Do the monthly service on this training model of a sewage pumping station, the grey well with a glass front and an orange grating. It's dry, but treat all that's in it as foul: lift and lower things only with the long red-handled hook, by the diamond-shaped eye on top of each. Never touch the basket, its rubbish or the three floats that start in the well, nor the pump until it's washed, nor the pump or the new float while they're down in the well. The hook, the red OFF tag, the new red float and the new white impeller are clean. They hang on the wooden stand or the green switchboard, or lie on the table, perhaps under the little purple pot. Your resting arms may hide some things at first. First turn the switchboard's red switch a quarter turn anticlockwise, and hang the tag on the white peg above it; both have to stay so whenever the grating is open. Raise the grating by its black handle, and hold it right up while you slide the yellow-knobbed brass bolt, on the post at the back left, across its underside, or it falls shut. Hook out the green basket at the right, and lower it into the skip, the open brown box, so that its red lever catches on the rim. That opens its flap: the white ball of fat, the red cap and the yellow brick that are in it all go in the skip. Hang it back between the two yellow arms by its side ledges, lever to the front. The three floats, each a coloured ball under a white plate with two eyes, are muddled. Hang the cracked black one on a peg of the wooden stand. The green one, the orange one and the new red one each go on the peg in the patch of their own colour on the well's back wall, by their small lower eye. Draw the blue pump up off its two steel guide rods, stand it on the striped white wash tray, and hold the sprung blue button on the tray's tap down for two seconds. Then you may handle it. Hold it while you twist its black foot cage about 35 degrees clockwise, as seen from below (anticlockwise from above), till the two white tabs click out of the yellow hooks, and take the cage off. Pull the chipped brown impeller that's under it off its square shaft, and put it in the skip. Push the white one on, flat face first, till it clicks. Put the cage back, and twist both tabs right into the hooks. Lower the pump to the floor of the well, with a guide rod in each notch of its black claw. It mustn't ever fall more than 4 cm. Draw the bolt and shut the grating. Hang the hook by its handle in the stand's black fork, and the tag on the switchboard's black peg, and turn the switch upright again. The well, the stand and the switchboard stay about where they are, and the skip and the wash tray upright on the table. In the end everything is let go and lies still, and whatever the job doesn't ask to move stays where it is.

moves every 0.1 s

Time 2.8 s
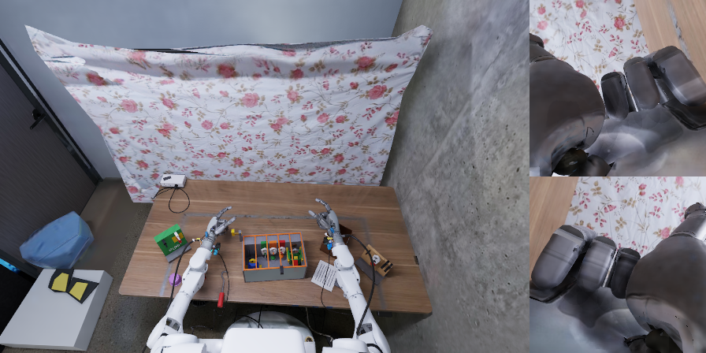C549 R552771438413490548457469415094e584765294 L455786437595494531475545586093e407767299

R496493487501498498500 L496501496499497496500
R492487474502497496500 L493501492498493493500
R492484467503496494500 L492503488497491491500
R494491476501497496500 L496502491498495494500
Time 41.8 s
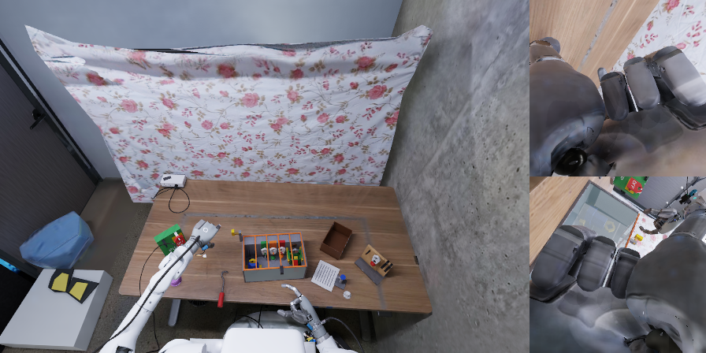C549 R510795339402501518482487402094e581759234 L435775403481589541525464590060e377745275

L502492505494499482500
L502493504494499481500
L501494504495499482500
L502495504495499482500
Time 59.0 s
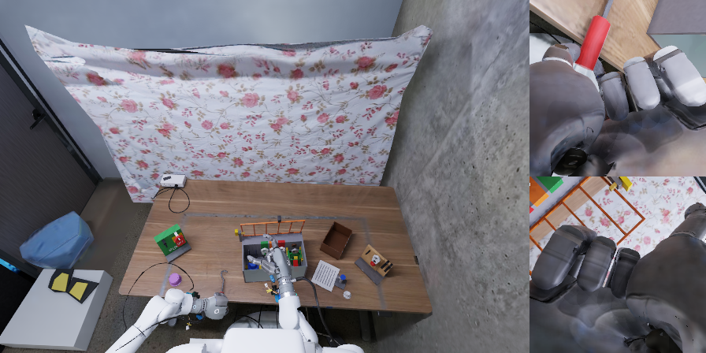C549 R487746373421534551445501416094e570772252 L441824345499575566600504496018e373735261

L501478513
L501476518
L501476518
L500484513
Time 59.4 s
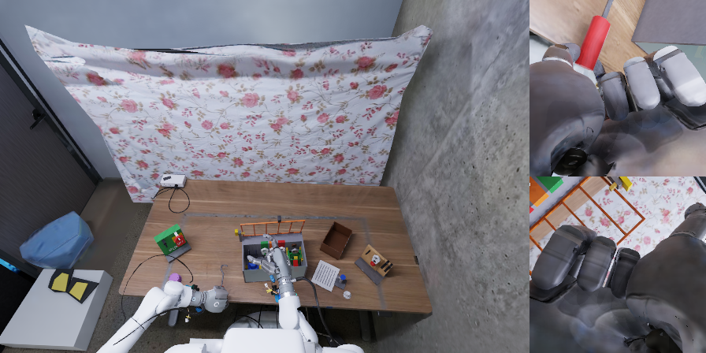C549 R487746373421534551445501416094e570772252 L441817350499575566600504496018e372734264

L500493507
L501498502
L501499501
hold
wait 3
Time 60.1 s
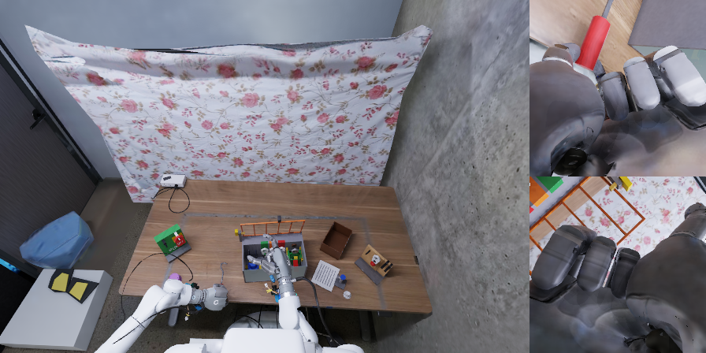C549 R487746373421534551445501416094e570772252 L441815351499575566600504496018e373735265

R500500500500500500460 L503497502498495494490
R500500500500500500460 L505494504496489490490
R500500500500500500477 L504492507496485488490
L503491509496485488490
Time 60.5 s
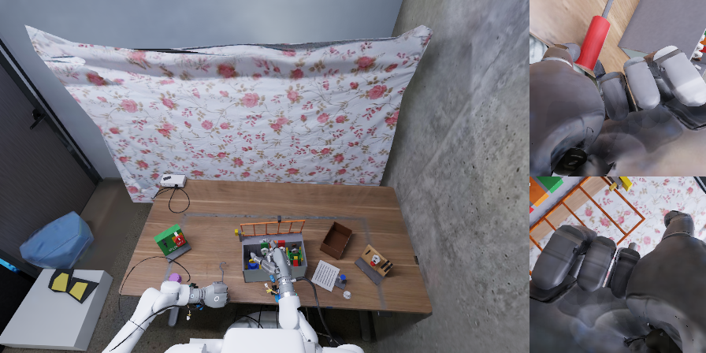C549 R487746373421534551445501416049e570772252 L444813351501579562599490511018e375739261

L503491509496485488490
L503491509497485489490
L505489509497485488490
L506487509496485488490
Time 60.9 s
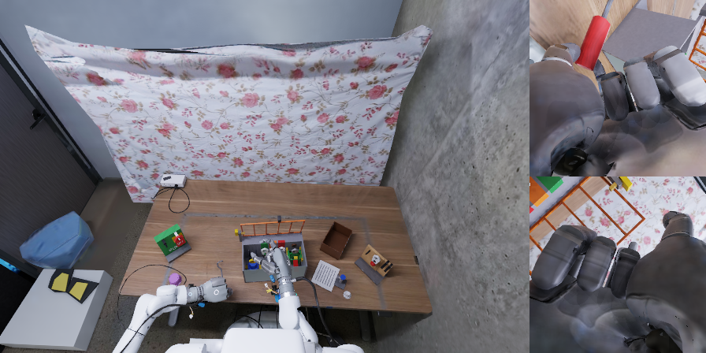C549 R487746373421534551445501416047e570772252 L447809354502582557592475532018e381746256

L506486510496485488490
Re495500496 L507484511497485488490
Re495500495 L508482511497485488490
L509479512497485489490e515511488
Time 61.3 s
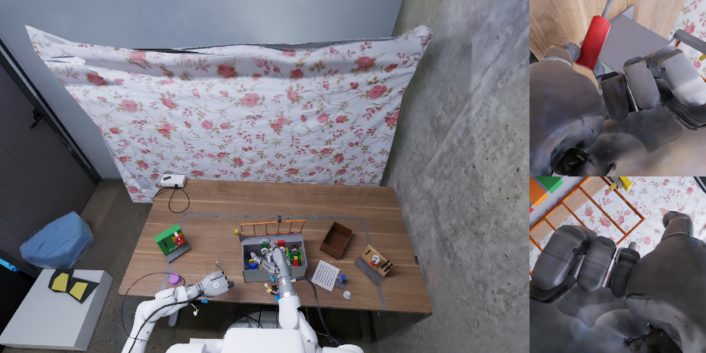C549 R487746373421534551445500416047e569772251 L451802358505585553577463552018e387753251

L511475513498486489490e515510489
L512474513498486489490
L514472513498486489490
L515469514498486489490
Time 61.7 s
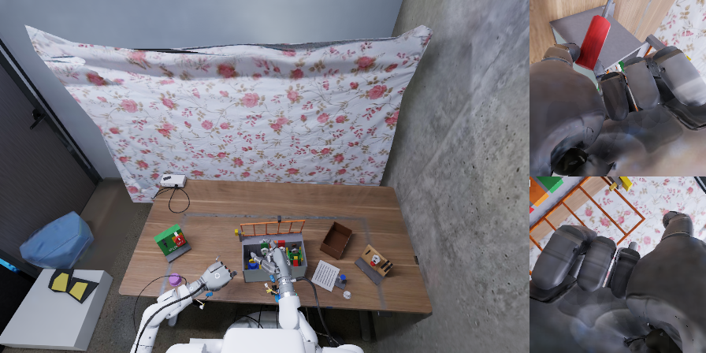C549 R487746373421534552445500416047e569772251 L456791364508586550559455567018e393757247

L512477510498491492490
L512477510498492493490
L513473512498491493490
L515470512498491493490
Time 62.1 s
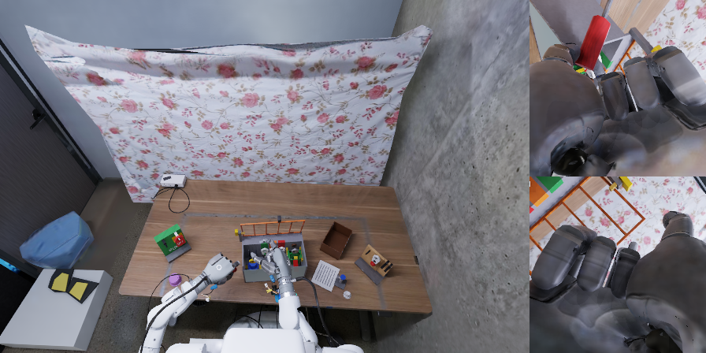C549 R487746373421534551445500416047e569772251 L460783368510587548546453575018e398760246

L515470512497492492490
L516467512496492491490
L515468512496492492490
Re495500496 L516467512495493491490
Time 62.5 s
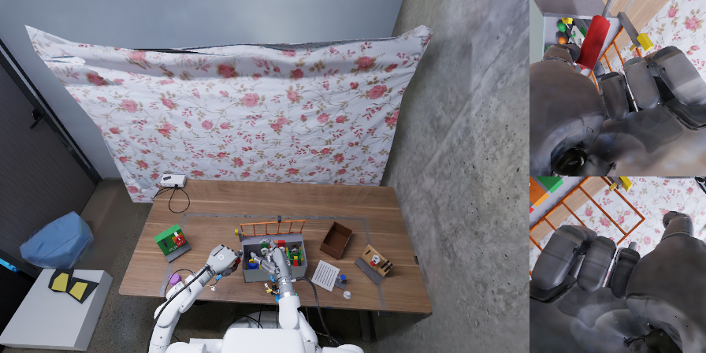C549 R487746373421534551446501416047e569772251 L466770373515589542529455585018e403765251

Re495500495 L516465513494493489490
L512472510496495492490
L512473509495495490490
L512473509491494487490
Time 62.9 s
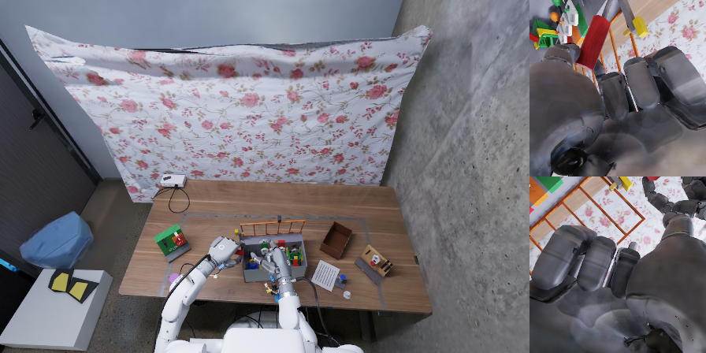C549 R487746373421534551445500416047e568772250 L470760376523591534515462591018e407770259

L512472509491494485490
L511474508492494486490
L507484505495496491490
L507485503495497490490
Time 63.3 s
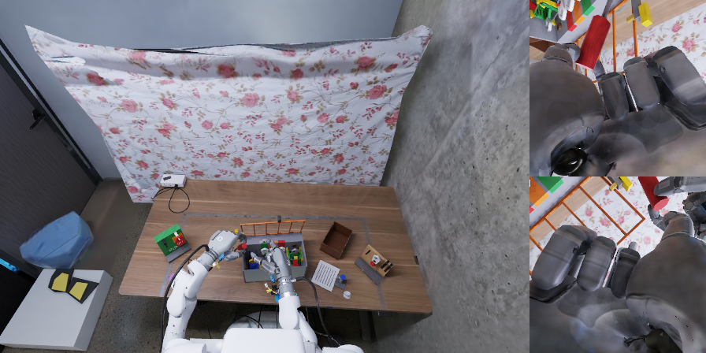C549 R487746373421534551445500416047e567772250 L473753379536590526503471596018e413774267

L506487503492497488490
L504489503495498491490e507503510
L504490502495497491490
L503492502493496489490
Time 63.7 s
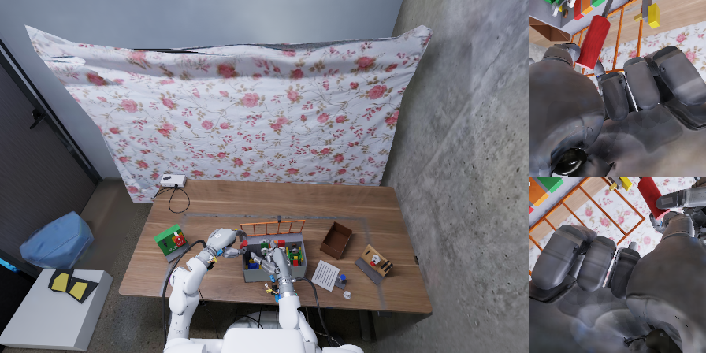C549 R487746373421534551445500416047e567772250 L474749380547586519495481598018e417775270

L504491501495497490490
Re495500496 L503492501494497489490
Re495500495 L503492501492497486490
L502494501495498490490
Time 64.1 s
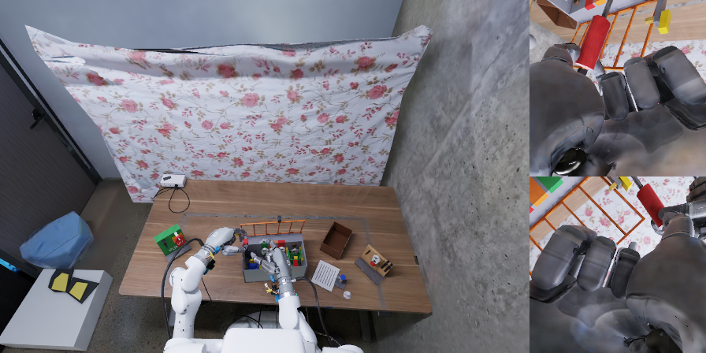C549 R487746373421534551445500416047e566772249 L476746380560579513489492599018e422777272

L501495501495497490490
L501495501492496486490
L502496500495497490490
L502497500499499497490e499500499
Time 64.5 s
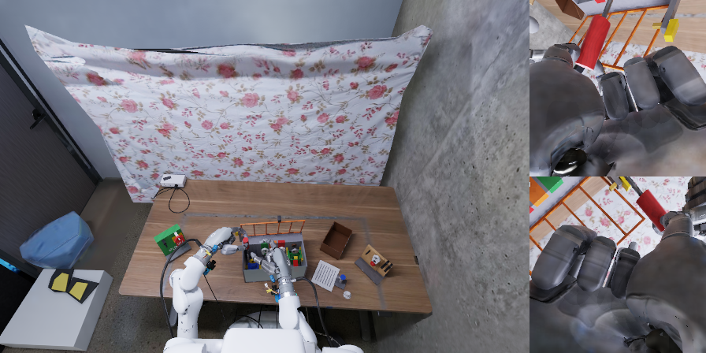C549 R487746373421534551445500416047e566772249 L476745381569572510484502599018e427778272

Le494499499
hold
hold
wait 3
R490504505500503500500
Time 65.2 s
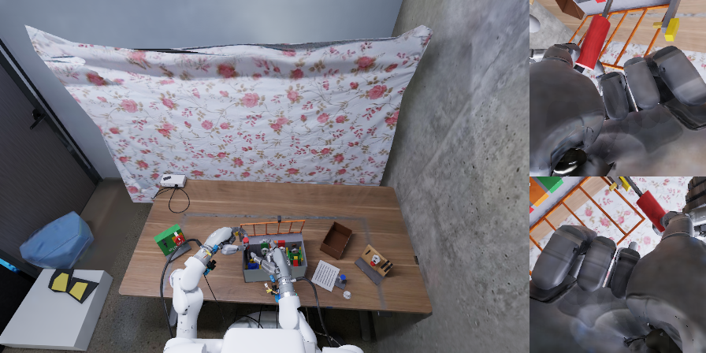C549 R487746373421534551445500416047e566772249 L476745381569572510484502599018e426778272

R482506509499505500500
R477506508499503501500
R481503507
R486503507
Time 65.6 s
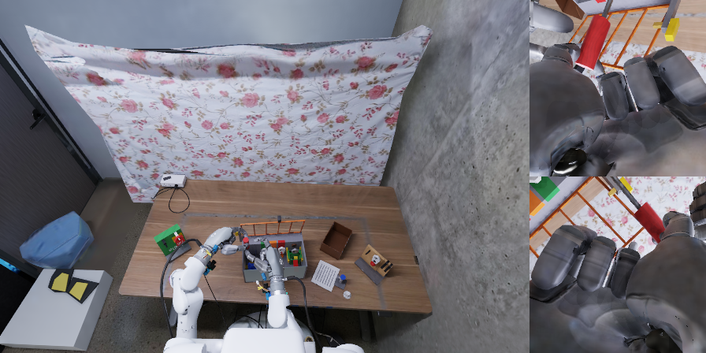C549 R480749377424534555441499419047e557774253 L476745381569572510484502599018e426778272

R489502506500501500500
R493500505
R493501503
R494501504
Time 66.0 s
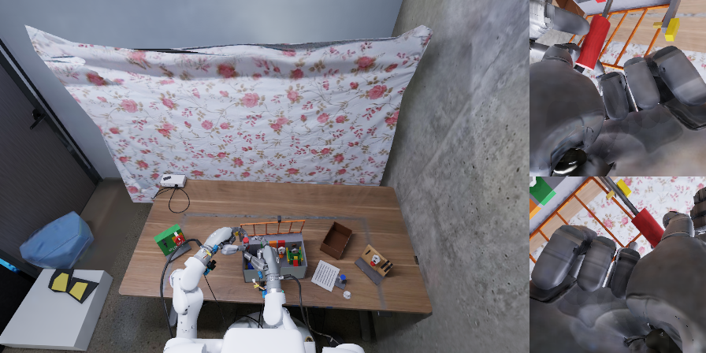C549 R478751379425535556440499420047e555775255 L476745381569572510484502599018e426778272

R493501504
R493500504
R494500503
R496500502
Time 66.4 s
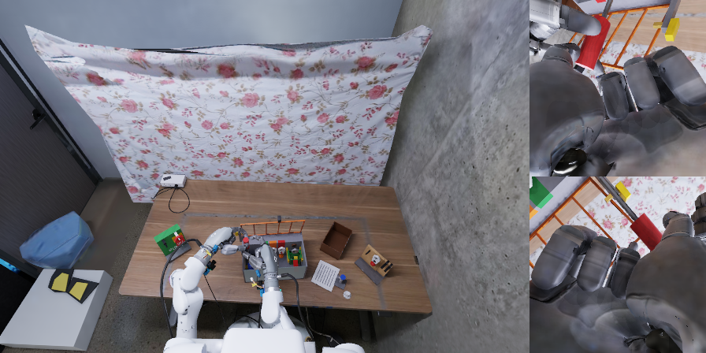C549 R476751381425535556440499420047e553776256 L476745381569572510484502599018e426778272

R498499500
R498498500
R499498500
R499498500
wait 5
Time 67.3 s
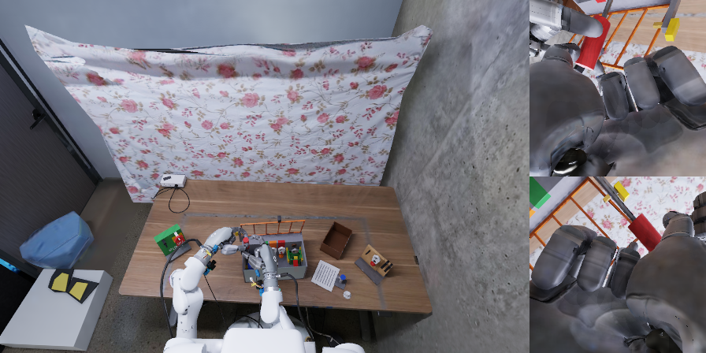C549 R476751381424534556440500420047e553776257 L476745381569572510484502599018e426778271

R500499499501499499460
R499499498501498499460
R499499498501498500482
R498499498500498500485
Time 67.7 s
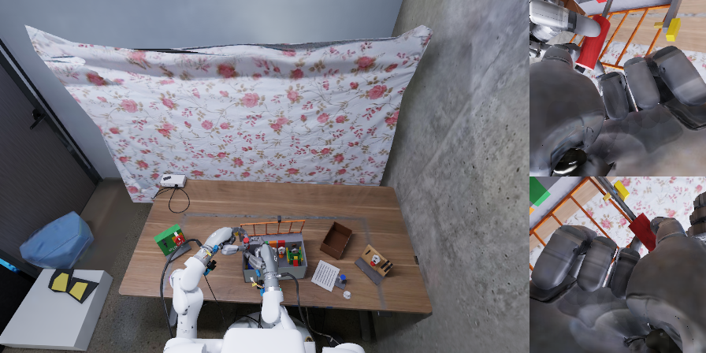C549 R476751381424534555441501419019e554776257 L476745380569572510485502599018e426778271

R498499498500499500485
R498500498500499500485
R498500498
R498499498
R498499498
R498500498
R498500498
R498499498
R498499498
R498499499
R498499499
R498500498
R498500498
R498499499
R498499499
R498500499
R498500498
R498499499 L499500500500500500526
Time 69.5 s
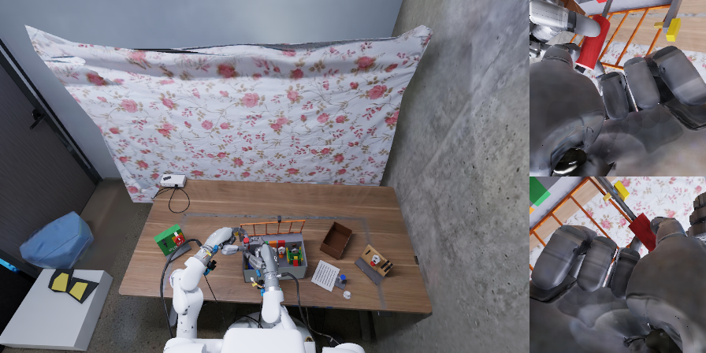C549 R476751381424535555441501419019e554776257 L476745380569572510485502599019e426778271

R498499499 L499500500500500500526
R498500499 L499500501500500500520
R502501501
R503501501
